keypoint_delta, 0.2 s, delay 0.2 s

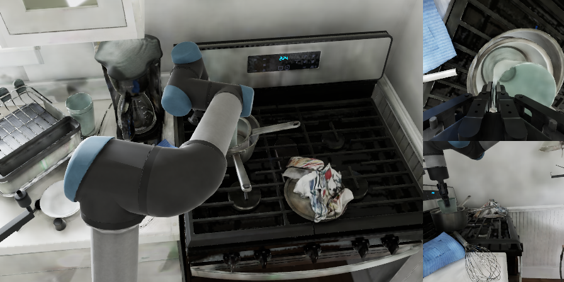R 4 927 868, 25 97 1, 80 -21 56, 4. Camera 1103, 0 76 66, 100 0 0

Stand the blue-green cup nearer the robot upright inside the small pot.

R500501500484505489516496511
